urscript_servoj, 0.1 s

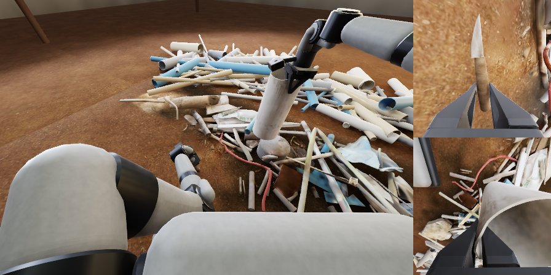R joints -73 38 -52 -67 -9 15 -93, 600 -252 463, -6 4 -100, 100 3 -6, 5. L joints 1 -28 30 -76 -4 52 2, 552 133 47, 44 -16 -89, 47 -80 37, 25. Torso joints 41. Base. Camera 63 62 762, 69 0 -72, 0 -100 1
servoj([-1.2790, 0.6659, -0.9131, -1.1644, -0.1598, 0.2587, -1.6281]) # right
rq_move(240) # right
servoj([0.0090, -0.4913, 0.5196, -1.3319, -0.0722, 0.9115, 0.0263]) # left
rq_move(185) # left
set_torso([0.041])
set_base([0.000, 0.000, 0.0000])

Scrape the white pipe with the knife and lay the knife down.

rq_move(255) # right
servoj([0.1298, -0.4926, 0.2866, -1.5298, -0.1666, 1.0120, -0.0121]) # left
rq_move(255) # left
